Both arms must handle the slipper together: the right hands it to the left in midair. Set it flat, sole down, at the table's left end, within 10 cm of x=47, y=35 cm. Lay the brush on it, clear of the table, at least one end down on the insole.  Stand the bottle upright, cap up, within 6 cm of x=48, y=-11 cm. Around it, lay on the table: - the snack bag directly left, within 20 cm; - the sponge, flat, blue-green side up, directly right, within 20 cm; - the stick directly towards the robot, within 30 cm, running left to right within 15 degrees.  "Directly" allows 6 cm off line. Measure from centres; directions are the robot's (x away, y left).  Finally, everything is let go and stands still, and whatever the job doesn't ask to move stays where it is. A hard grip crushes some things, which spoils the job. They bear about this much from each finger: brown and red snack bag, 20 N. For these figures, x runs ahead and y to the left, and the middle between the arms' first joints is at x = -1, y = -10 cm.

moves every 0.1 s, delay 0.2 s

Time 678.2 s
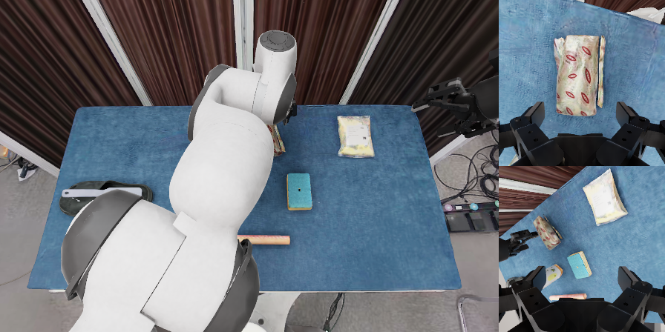C567 R599643337452586516578550462085e585558219 L518693365501600502597499523085e479588258

L500519502
L499519503498499501500
L499519504
L499516505
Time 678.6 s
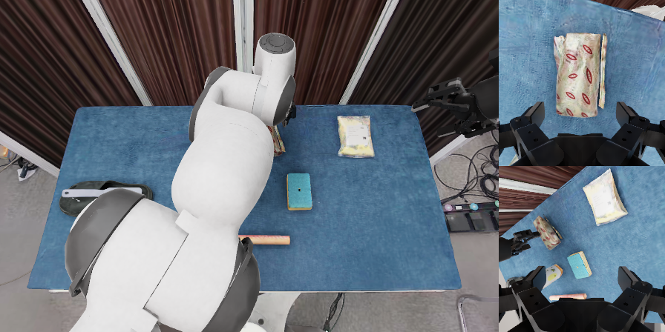C567 R599643337452586516578550462085e585558219 L518695364501600501597499523085e479589259

L499513505
L500510504
L501509504
L501508503
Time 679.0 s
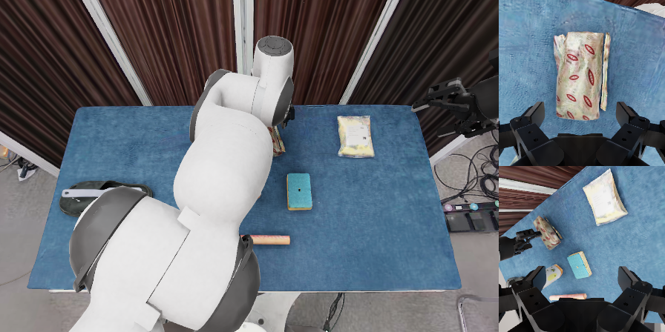C567 R599643337452586516578550462085e585558219 L517698364501600500597499523085e479590260

L501506502
L500503501
hold
hold
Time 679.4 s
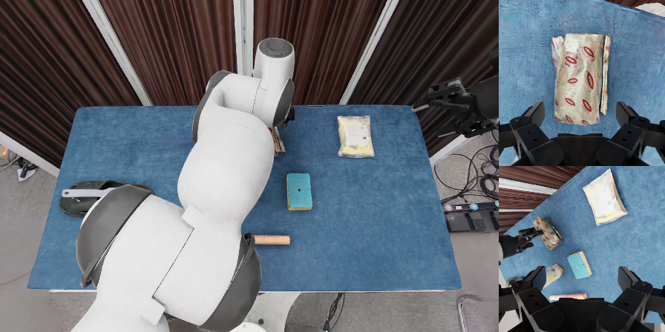C567 R599643337452586516578550462085e585558219 L517700365500600500597500523085e480592261

L500498499
L500498498
L499499498
L499499498
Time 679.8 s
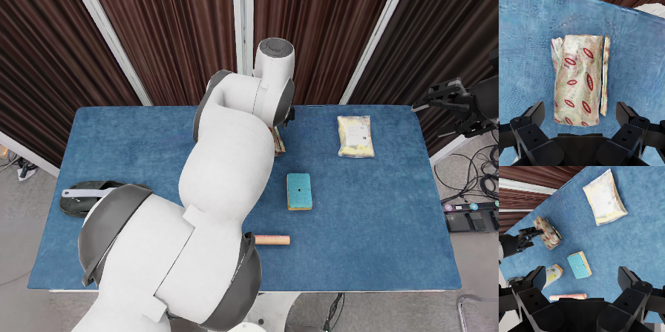C567 R599643337452586516578550462085e585558219 L517700366500600500597500523085e480593261

L499499498
L499499498
hold
hold
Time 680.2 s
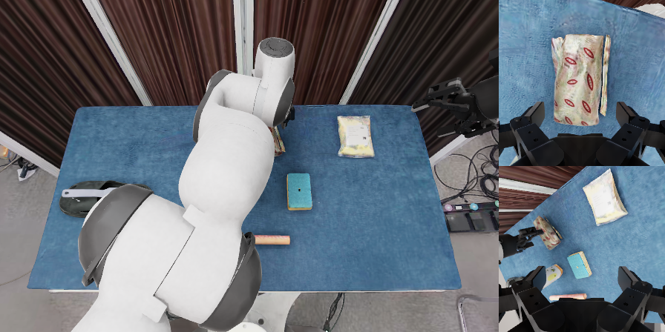C567 R599643337452586516578550462085e585558219 L517700366500600499597500524085e480593261

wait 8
L499508498500499500500
L498518497
L498527497
L499531500
L501527504
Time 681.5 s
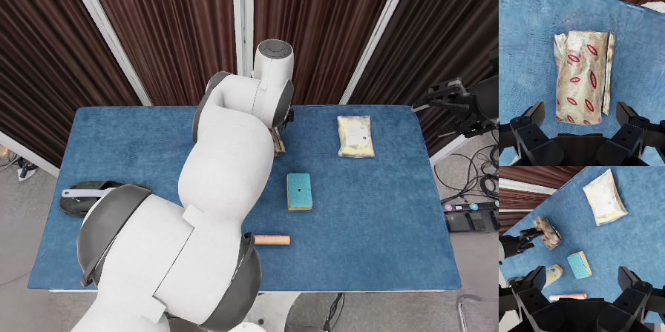C567 R599643337452586516578550462085e585558219 L517701365500600499597501524085e480592261

L502526507
L503523509503499499500
L503522510503499499500
L503519510503499499500
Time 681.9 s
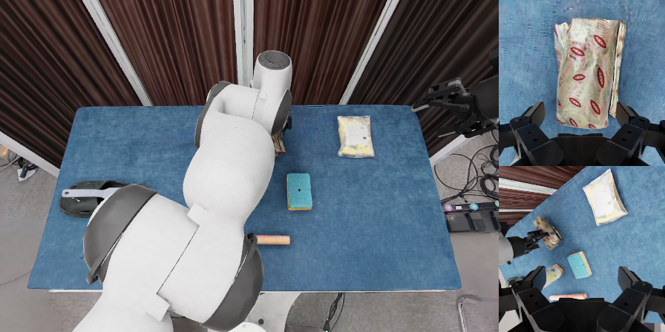C567 R599643337452586516578550462085e585558219 L516708362499600497597502525085e481594262

L503518510
L503517510
L503517510
L503518510
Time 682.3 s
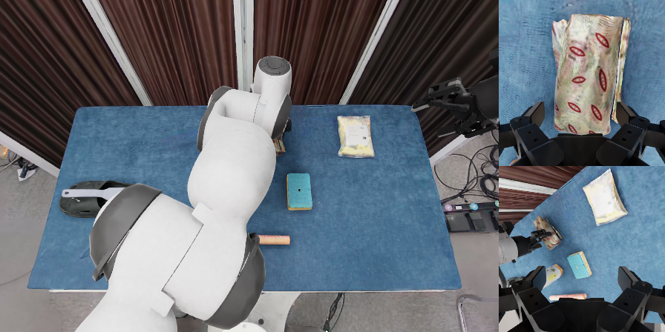C567 R599643337452586516578550462085e585558219 L516711362499600498597502525085e481596262

L503516511
L503513511
L503511511
L504509511
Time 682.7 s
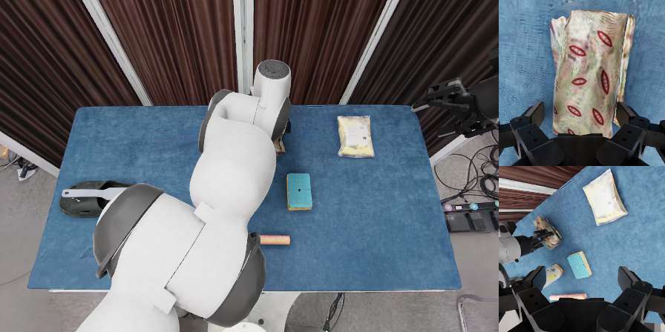C567 R599643337452586516578550462085e585558219 L516713362498600498597502525085e481597263

L504508511
L504508511
L503508510
L503506508
